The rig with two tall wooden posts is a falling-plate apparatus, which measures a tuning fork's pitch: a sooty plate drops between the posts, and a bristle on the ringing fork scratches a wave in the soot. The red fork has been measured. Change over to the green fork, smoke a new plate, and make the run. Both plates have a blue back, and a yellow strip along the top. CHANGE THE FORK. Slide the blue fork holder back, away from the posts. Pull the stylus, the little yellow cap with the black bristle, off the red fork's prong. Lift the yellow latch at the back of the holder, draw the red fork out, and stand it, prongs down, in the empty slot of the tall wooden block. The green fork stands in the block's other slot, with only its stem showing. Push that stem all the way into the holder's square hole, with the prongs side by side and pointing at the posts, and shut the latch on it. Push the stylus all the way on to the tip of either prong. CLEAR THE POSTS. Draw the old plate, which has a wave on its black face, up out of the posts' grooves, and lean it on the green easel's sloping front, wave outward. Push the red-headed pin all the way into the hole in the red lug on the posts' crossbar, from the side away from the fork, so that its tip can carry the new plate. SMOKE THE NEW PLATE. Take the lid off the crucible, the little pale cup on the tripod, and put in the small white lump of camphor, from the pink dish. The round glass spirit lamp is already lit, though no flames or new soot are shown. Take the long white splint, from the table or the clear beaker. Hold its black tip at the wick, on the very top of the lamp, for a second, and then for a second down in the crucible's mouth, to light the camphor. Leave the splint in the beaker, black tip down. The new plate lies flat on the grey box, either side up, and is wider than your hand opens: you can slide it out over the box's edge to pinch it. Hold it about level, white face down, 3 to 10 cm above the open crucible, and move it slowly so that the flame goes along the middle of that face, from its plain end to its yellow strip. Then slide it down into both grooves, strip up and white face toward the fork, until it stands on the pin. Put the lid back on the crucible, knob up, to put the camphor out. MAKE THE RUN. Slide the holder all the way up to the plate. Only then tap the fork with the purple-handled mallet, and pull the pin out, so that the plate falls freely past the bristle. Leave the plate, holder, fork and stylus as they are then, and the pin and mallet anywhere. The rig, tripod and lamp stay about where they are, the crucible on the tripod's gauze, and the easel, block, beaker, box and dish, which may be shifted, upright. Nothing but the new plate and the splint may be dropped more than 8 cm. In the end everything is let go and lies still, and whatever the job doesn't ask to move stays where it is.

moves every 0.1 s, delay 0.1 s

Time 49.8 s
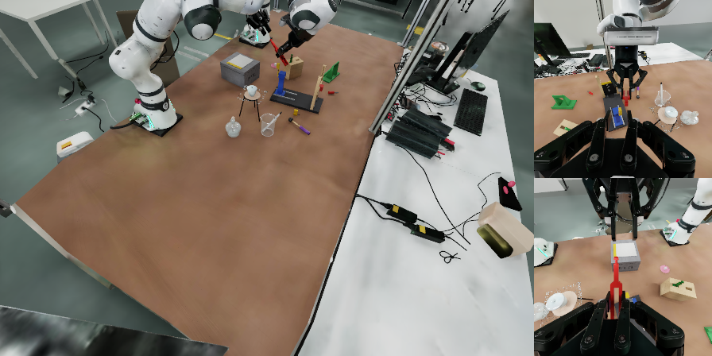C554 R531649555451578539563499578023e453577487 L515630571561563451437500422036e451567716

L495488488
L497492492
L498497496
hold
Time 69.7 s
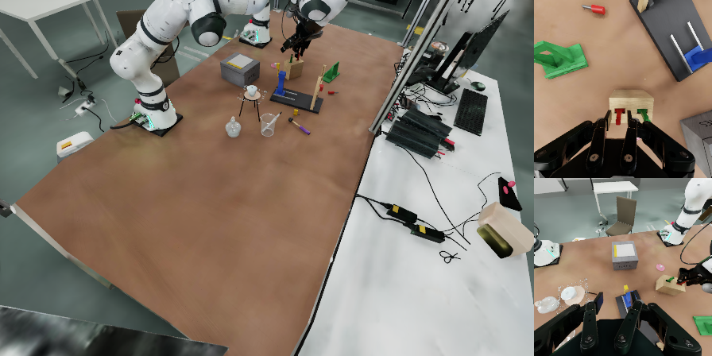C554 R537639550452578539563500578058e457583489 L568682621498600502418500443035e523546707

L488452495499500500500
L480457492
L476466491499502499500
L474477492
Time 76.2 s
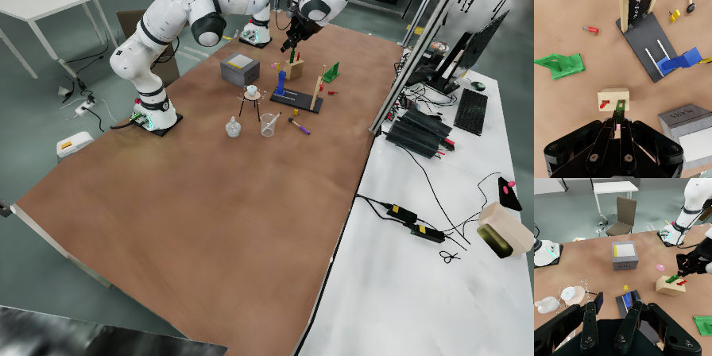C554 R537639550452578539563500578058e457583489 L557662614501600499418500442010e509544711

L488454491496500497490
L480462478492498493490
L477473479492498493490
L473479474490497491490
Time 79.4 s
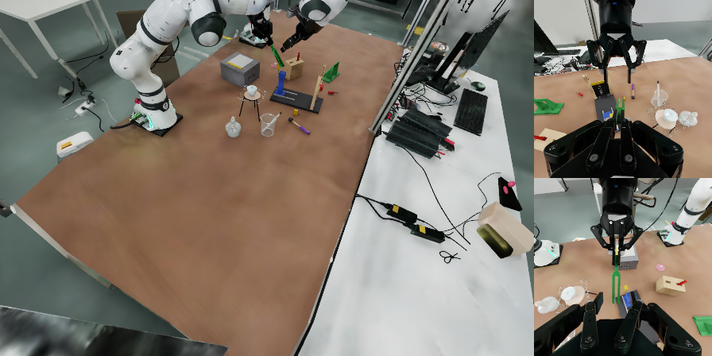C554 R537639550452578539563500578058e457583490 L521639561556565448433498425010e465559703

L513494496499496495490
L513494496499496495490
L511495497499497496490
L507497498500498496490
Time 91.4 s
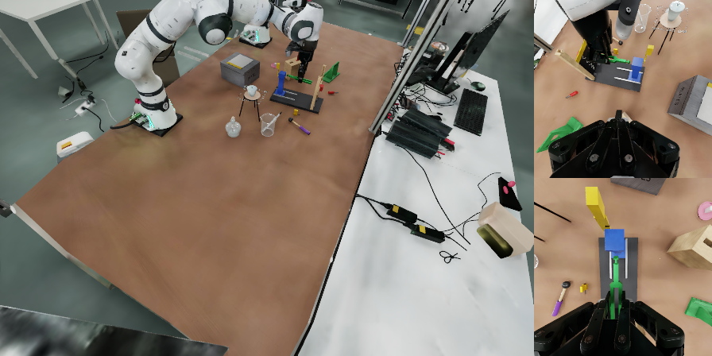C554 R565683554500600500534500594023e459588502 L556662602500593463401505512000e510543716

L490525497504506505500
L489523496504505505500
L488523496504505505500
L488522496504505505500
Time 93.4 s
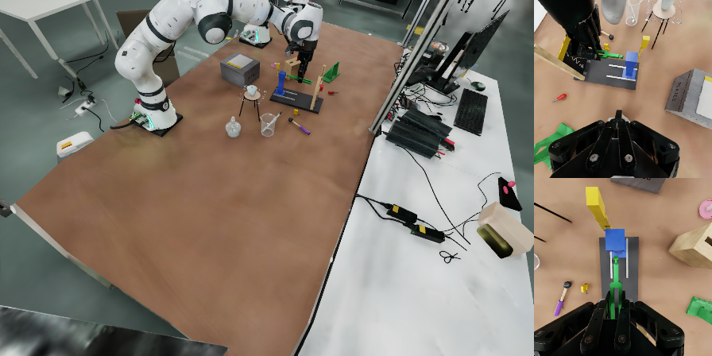C554 R565682554500600500534500594023e459588502 L554668600493594466402499518000e514544711

L500501504
L500502503
L501501501
hold
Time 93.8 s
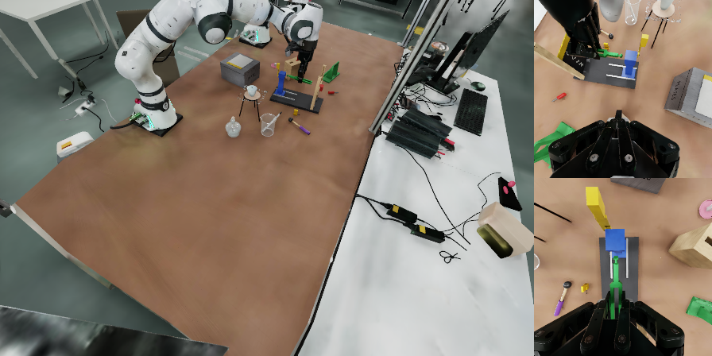C554 R565682554500600500534500594023e459588502 L553669601493594467402499518000e514544711

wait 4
R500501501500499498490
R499501502501499497490
R498501501
R496499498
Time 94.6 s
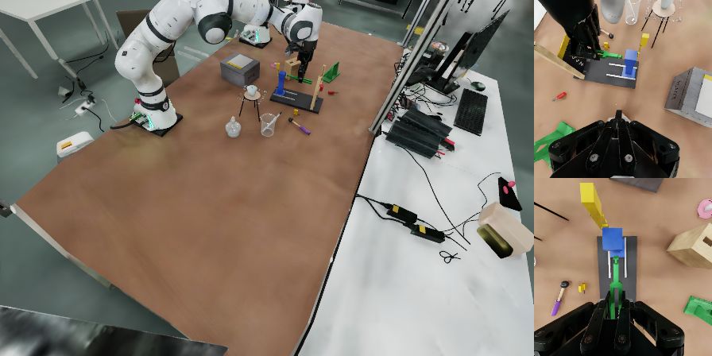C554 R565683555502600501534498594023e459587502 L553669602493594467402499518000e514544711

R496497495
R496495494
R497495494
R497496494
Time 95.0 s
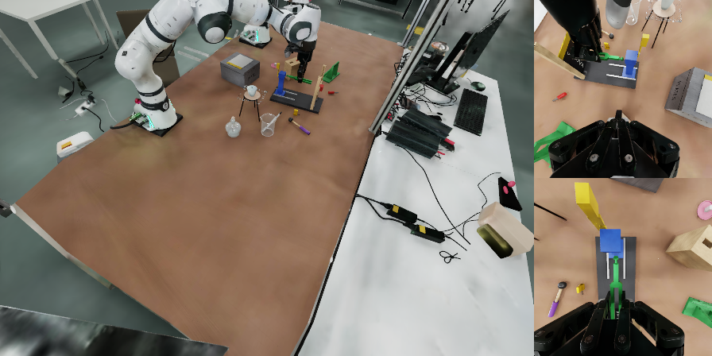C554 R565683555502600501533498594023e458586502 L554668601494594466402500518000e514544711

R498497495
R498498497
R498499499
hold
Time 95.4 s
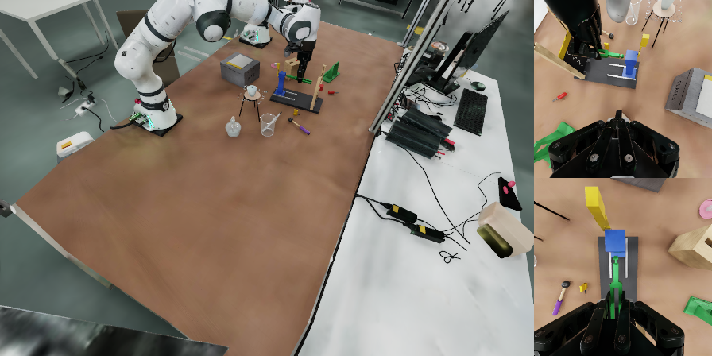C554 R564683554503600500534499594023e458585501 L554668601494594466402500518000e514544711

hold
hold
hold
hold
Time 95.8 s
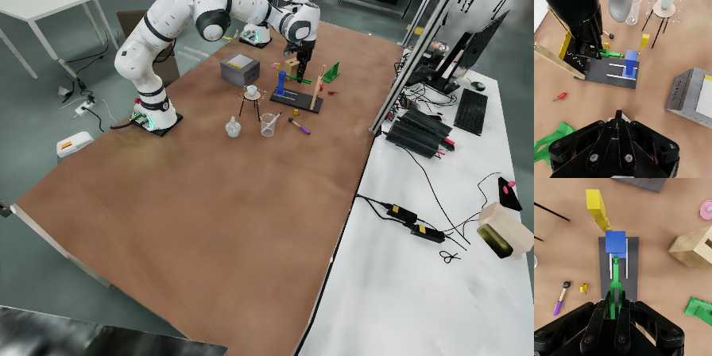C554 R564682554502600501533499594023e458585501 L554668601494594466402500518000e514544711

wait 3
R499501501
R498501502
R498501502
R497501501
R497501501
R497500500
R497500500
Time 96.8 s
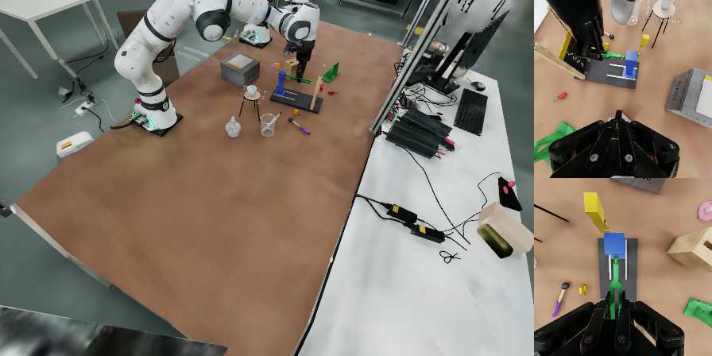C554 R563683555502600501533498594023e458585501 L554668601494594466402500518000e514544711

R496499500
R495498500
R494498500
R493498501
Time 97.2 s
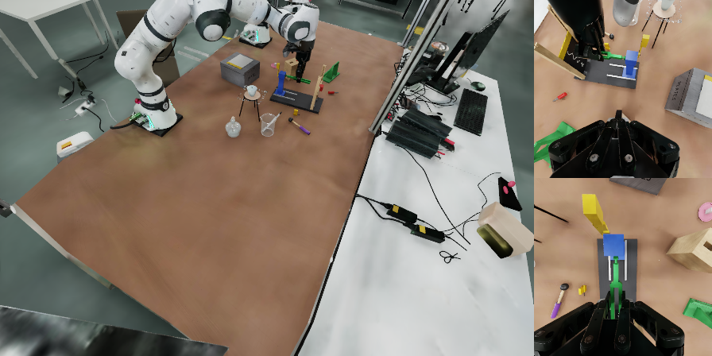C554 R563683555503600501533498594023e457584501 L554668601494594466402500518000e514544711

R493498501
R494498501
R496498501
R497498501
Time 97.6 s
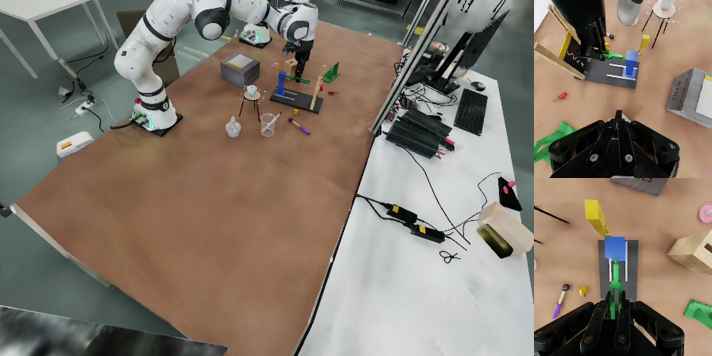C554 R562683555502600500533499594023e457583500 L554668601494594466402500518000e514544711

R498498501
R498499501
hold
hold
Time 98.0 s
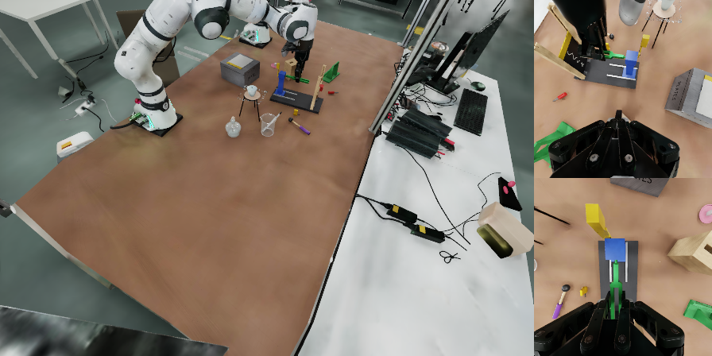C554 R561683555503600500533499594023e457583500 L554668601494594466402500518000e514544711

hold
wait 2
R496499502
R491499503
R487500505500501501490
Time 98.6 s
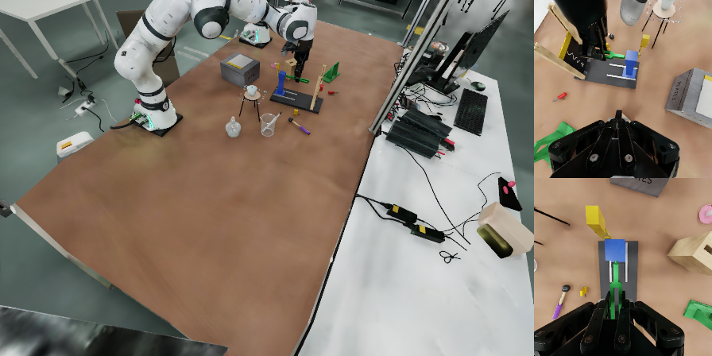C554 R560683556503600500534499594023e456582500 L554668601494594466402500518000e514544711

R484500506
R483500506
R484500506
R488500505
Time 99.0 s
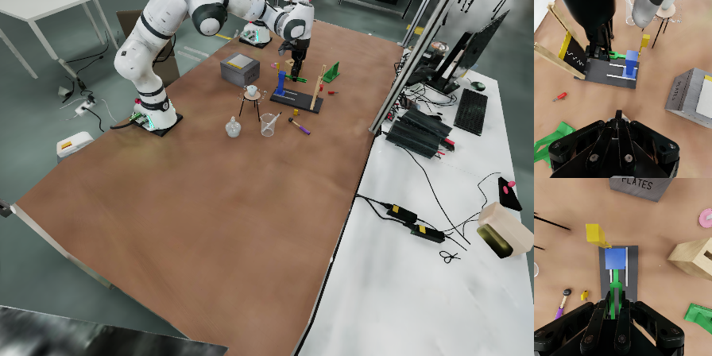C554 R556683557502600500534500594023e455580500 L554668601494594466402500518000e514544711

R489500504
R490500504500501501490
R492500503
R493500503
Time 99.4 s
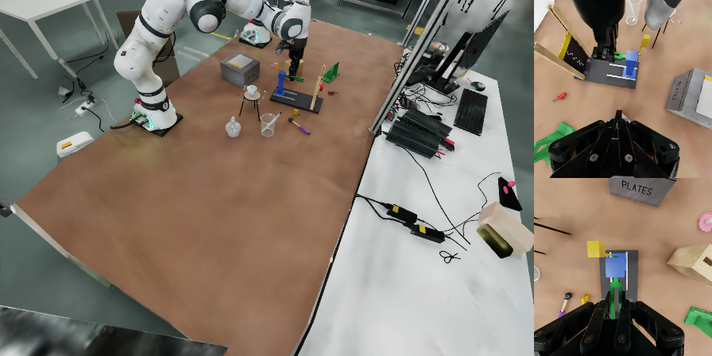C554 R553683558502600499534500594023e453578500 L554668601494594466402500518000e514544711

R494500503
R494500503
R494499503
R495499502
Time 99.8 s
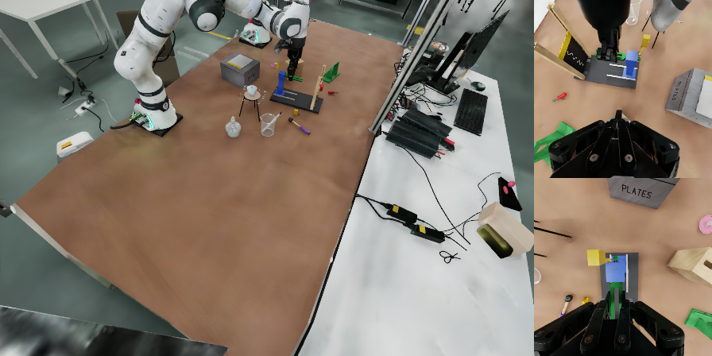C554 R552683559502600499535501594023e453577500 L554668601494594466402500518000e514544711

R497499502
R498500501
hold
hold
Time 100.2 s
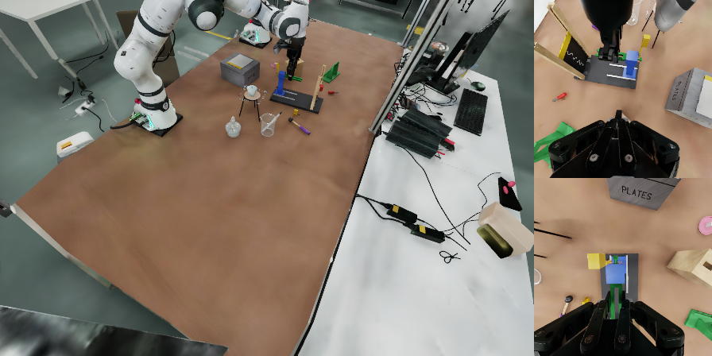C554 R551683559502600499535500594023e452576500 L554668601494594466402500518000e514544711

hold
hold
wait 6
R499500501500499501525
R499500501500499501525
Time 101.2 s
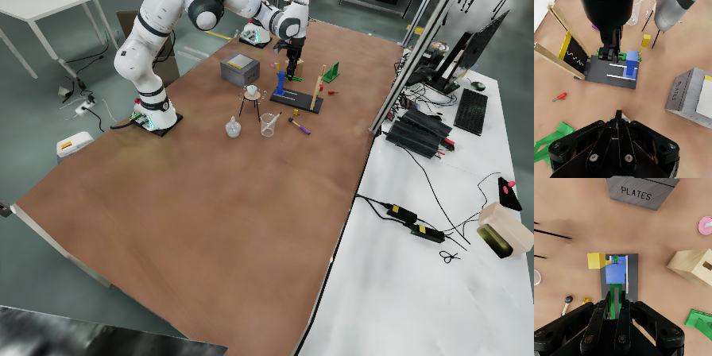C554 R551683559502600499535500594023e452576500 L554668601494594466402500518000e514544711

R499500501500499501525
R500499500500499500518
R502499497499499500506
R502499496
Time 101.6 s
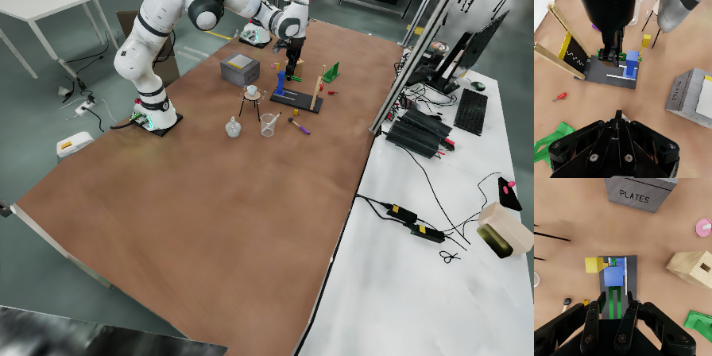C554 R550683560501600500535500594048e452576500 L554668601494594466402500518000e514544711

R502499496
R502500497
R502500498
R502500498
R502500499
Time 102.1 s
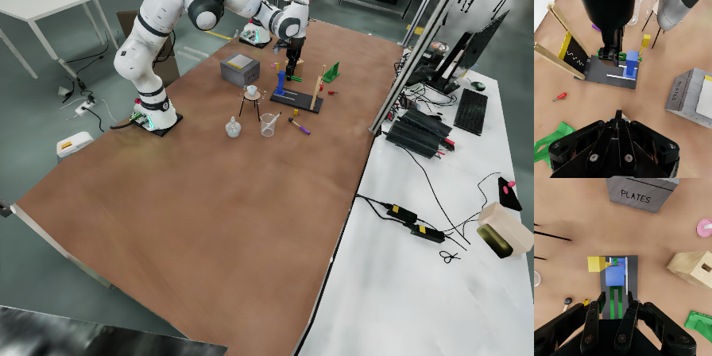C554 R550683559501600500535500594048e452576500 L554668601494594466402500518000e514544711

R503500499
R502485499
R502471499
R503460495500500499482
R502455492500500498482
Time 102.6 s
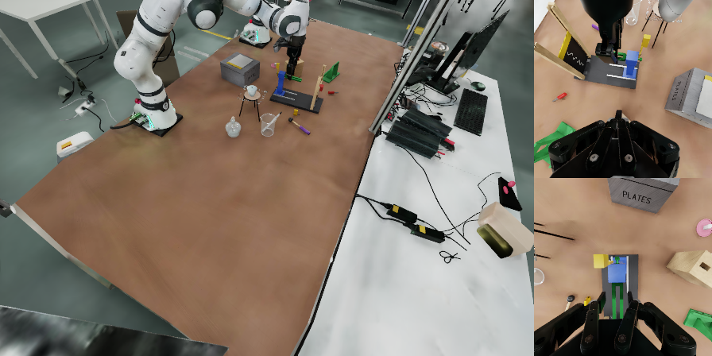C554 R551677558502600498534501594048e451574500 L554668601494594466402500518000e514544711

R503473480500500498482 L494496490
R505492469500500497500 L488492479
R505510461500500497500 L482489469499499500500
R505524459501500496500 L479488463
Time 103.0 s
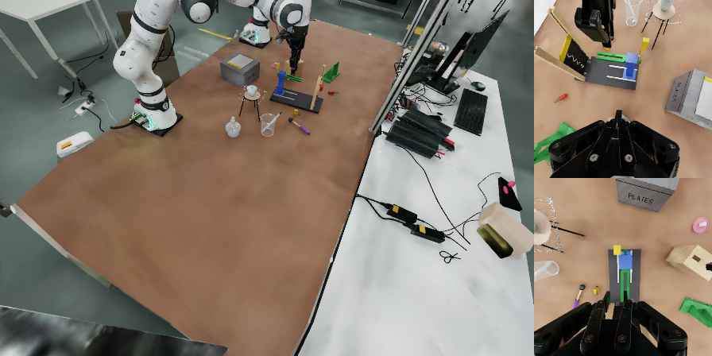C554 R554670548504600497534501594030e448570497 L551666596495594466402501517000e514544710

R506530460500500495500 L478490461
R506532461499500494500 L479491461499500502500
R504523474499500495500 L485495470
R504523477499499494500 L486494470
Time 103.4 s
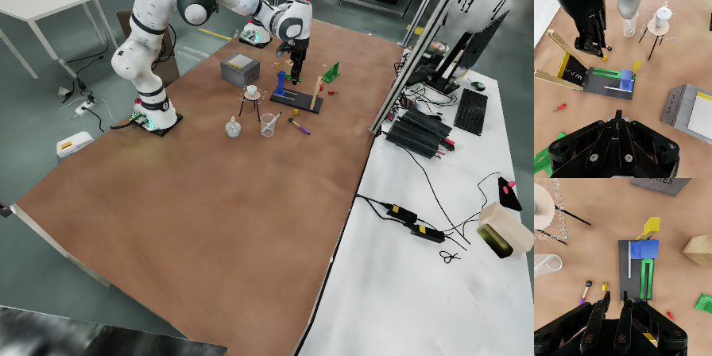C554 R556679536507600497535500594030e448570492 L545662587494593465401501517000e515545707

R506525476499499494500 L486494469
R507530472498499494500 L482491465
R505526478499499495500 L484493471
R506531480499499495500 L483493469499500502500
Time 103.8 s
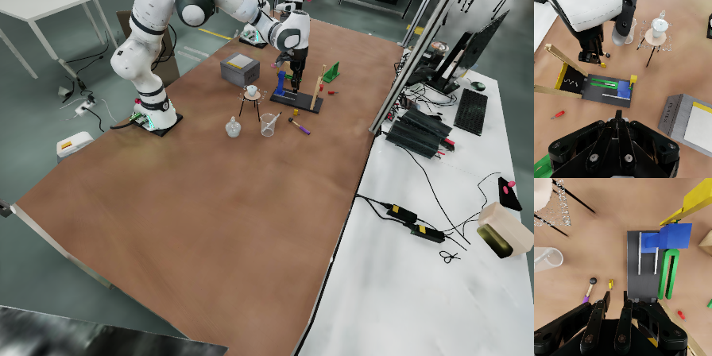C554 R557685529511599495535501594030e448571490 L542660579494593465401501517000e516546703

R507536483500499495500 L483493468
R508543482500499495500 L481491464
R507537488501500496500 L484493471
R506527496501500497500 L482492467
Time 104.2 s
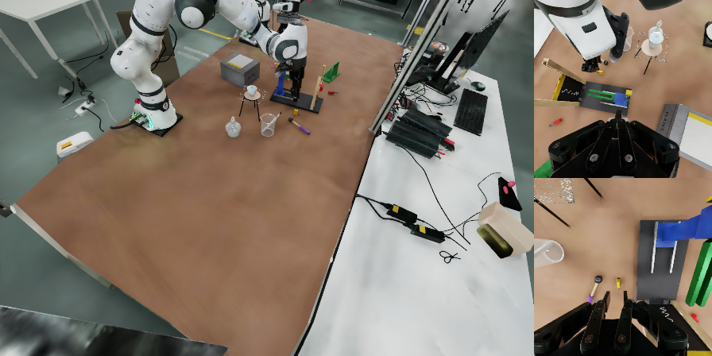C554 R558694521514599493534502594030e450572489 L537656570494593464401500517000e518547699

R506515503502501498500 L481491464499500501500
R506507507 L481490463
R506504507501501497500 L480494461
R506504507501501497500 L480499460
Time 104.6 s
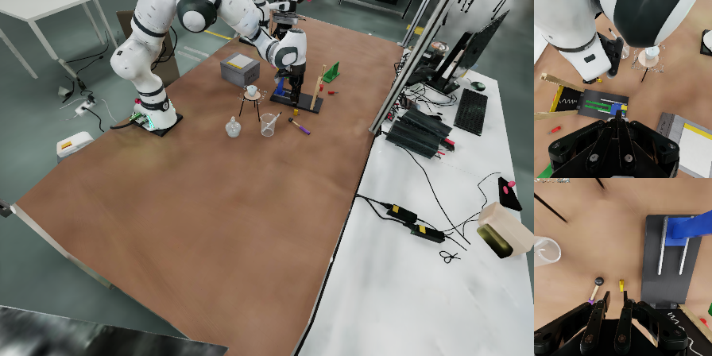C554 R558696521514599493534501594030e451574488 L533654562494593463401501517000e519549695

R505505506 L484506463
R502506506 L486512466
R501505504 L492520476
R501503503 L496525486
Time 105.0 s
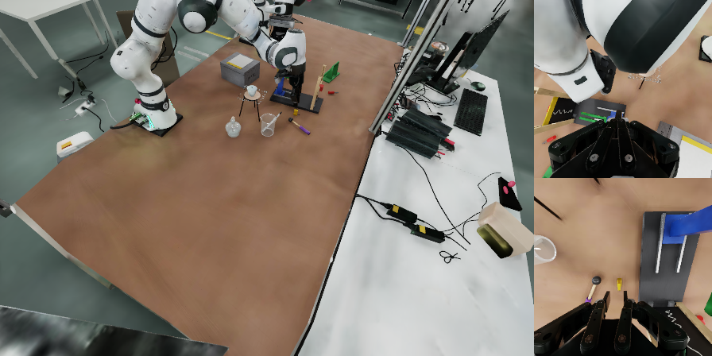C554 R559697522516599494534500594030e451574488 L529656554494593463401500517000e521553688

L499527493
L500527496
R502498500 L500518497
L499511497
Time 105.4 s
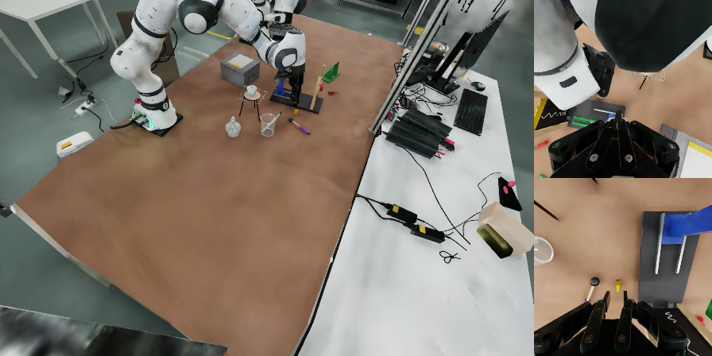C554 R559697522516599494535500594030e452575488 L529664553493593465401499517000e523555684

L501503507
L505498517
L508498526
L510497534
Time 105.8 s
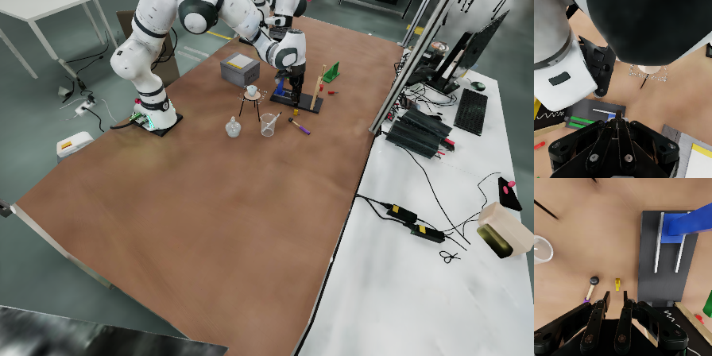C554 R560697522517598494535500594030e452575488 L530666554493593464401499516000e523555684

L510499539
L508500540
L506506539
L505511537
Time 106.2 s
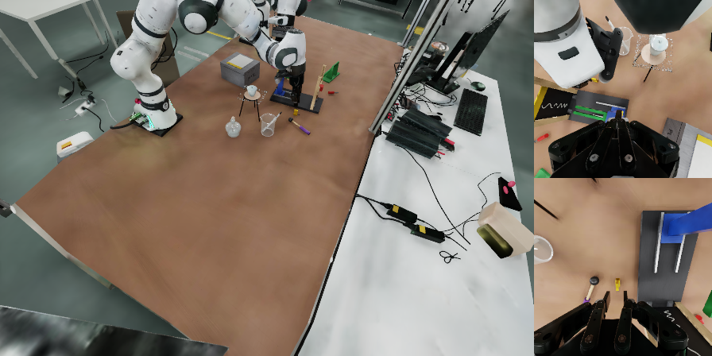C554 R560697522517598494535500594030e452575488 L534668562494593464401500516000e523553688

L503515532
L502517527
L500515522
L499513518
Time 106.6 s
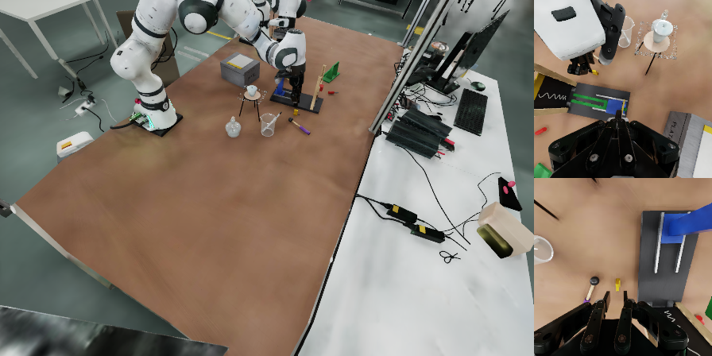C554 R559697522516598494535500594030e452575488 L536674569494593464401500516000e523552690

L499512516
L499509511
L499507508
L498507506
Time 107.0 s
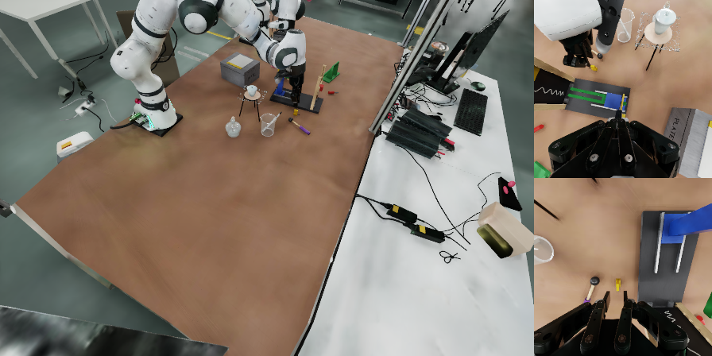C554 R559697522516598494535500594030e452575488 L536676571494593465401500516000e524552690

L498506505
L498505504
L498505505
L498505505
